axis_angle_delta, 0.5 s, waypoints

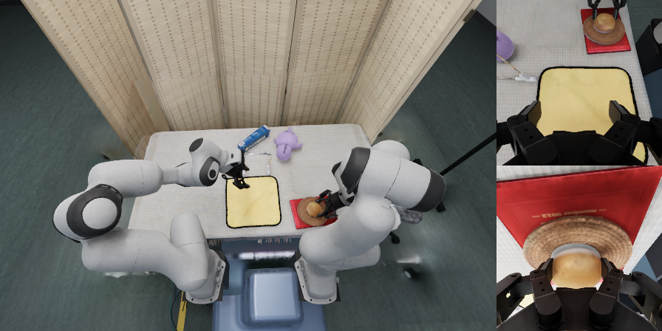R 258 -299 40, -2 57 -82, -100 -4 0, 59. L 352 55 194, 2 -57 -82, -100 -3 0, 85. Camera -172 40 1135, 53 1 -85, 0 -100 -1

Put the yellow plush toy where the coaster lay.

right position: 0.0 -0.3 1.0; rotation: 0.03 0.00 -1.00 0.5; gripper: 8.5
left position: 0.0 0.0 0.0; gripper: 8.5
